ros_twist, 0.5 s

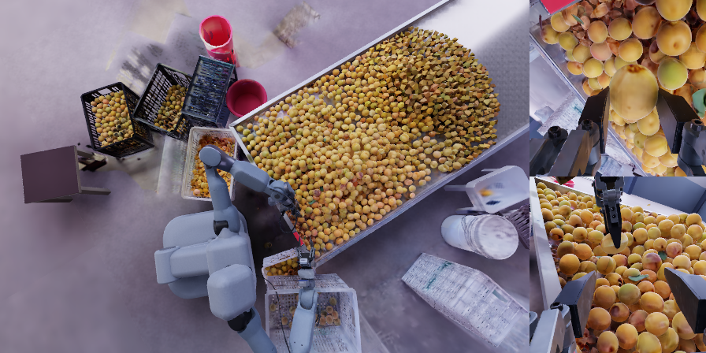R 388 53 179, 18 96 -21, 91 -8 42, 59. L 397 182 146, 41 -50 -76, 13 86 -50, 35. Camera 197 291 1417, 3 11 -99, 98 -18 1

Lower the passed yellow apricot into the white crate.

right_twist: {linear: {x: 0.015, y: 0.067, z: -0.013}, angular: {x: -0.03, y: -0.05, z: 0.15}}
right_gripper: {position: 0.058}
left_twist: {linear: {x: 0.008, y: -0.028, z: 0.006}, angular: {x: -0.12, y: -0.04, z: -0.21}}
left_gripper: {position: 0.030}
